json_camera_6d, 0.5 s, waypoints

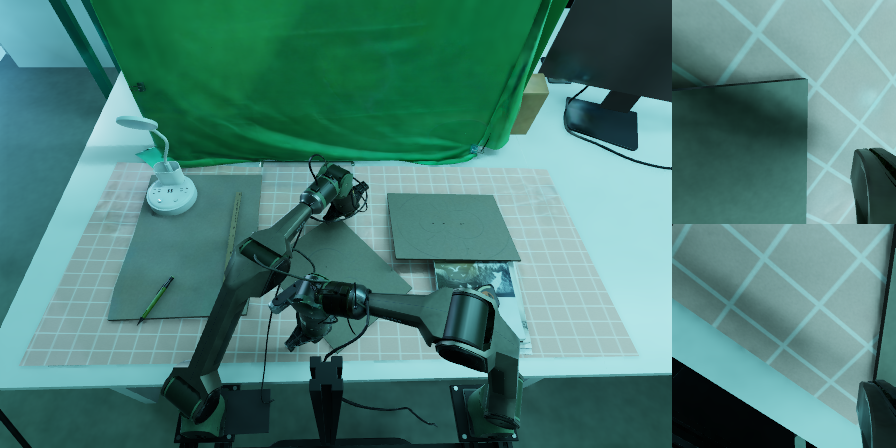R -44 247 854, -2 56 83, 75 -54 38, 0. L 37 -33 1055, 18 31 93, 73 -67 9, 0. Camera 908, 1 -56 -83
{"right": {"position": [-0.044, 0.247, 0.854], "rotation": [-0.657, -0.631, 0.412, 0.754, -0.538, 0.377], "gripper": 0.000}, "left": {"position": [0.037, -0.033, 1.055], "rotation": [-0.656, -0.668, 0.352, 0.733, -0.675, 0.086], "gripper": 0.000}}

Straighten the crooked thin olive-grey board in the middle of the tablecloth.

{"right": {"position": [-0.043, 0.268, 0.881], "rotation": [-0.651, -0.620, 0.437, 0.759, -0.539, 0.366], "gripper": 0.000}, "left": {"position": [0.039, -0.022, 1.077], "rotation": [-0.660, -0.667, 0.344, 0.736, -0.665, 0.123], "gripper": 0.000}}
